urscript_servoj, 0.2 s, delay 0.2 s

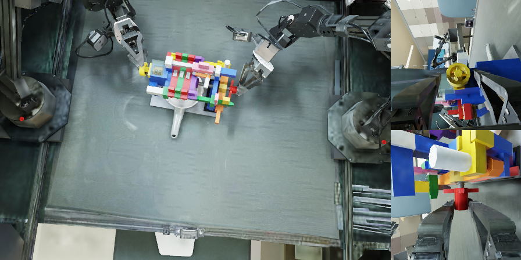R joints -42 13 37 71 66 -67, 70 -110 92, -63 58 -52, 59 -7 -80, 20. L joints 53 32 24 -64 104 -119, 102 152 128, -92 -40 -2, 3 -2 -100, 50. Camera -272 -11 1031, 23 1 -97, 7 -100 0
servoj([-0.7357, 0.2330, 0.6507, 1.2308, 1.1460, -1.1614]) # right
rq_move(175) # right
servoj([0.9329, 0.5632, 0.4211, -1.1170, 1.8081, -2.0709]) # left
rq_move(54) # left

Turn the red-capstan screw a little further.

servoj([-0.7584, 0.2763, 0.6334, 1.2491, 1.2089, -1.1648]) # right
rq_move(255) # right
rq_move(56) # left
